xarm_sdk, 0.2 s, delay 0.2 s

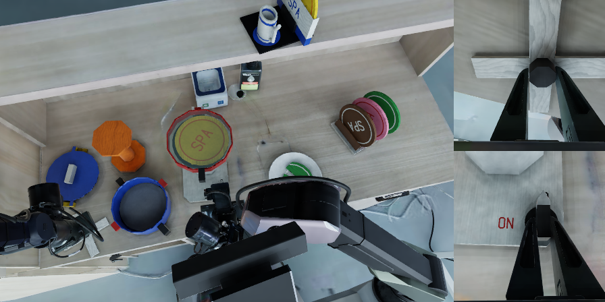R 307 -42 31, 80 -17 -58, -20 -98 1, 10. L 324 325 18, 9 2 -100, 24 -97 0, 22. Camera 140 0 792, 34 -12 -93, -32 -95 0
right.set_servo_cartesian([307.3, -41.7, 30.8, 179.4, -54.5, -11.3])
right.set_gripper_position(82)
left.set_servo_cartesian([323.8, 325.0, 18.1, -179.9, -5.6, 13.6])
left.set_gripper_position(175)

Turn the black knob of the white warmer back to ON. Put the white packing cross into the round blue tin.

right.set_servo_cartesian([306.2, -44.6, 29.1, 179.9, -53.9, 1.5])
right.set_gripper_position(42)
left.set_servo_cartesian([328.9, 322.9, 59.9, -179.3, -5.6, 13.0])
left.set_gripper_position(79)
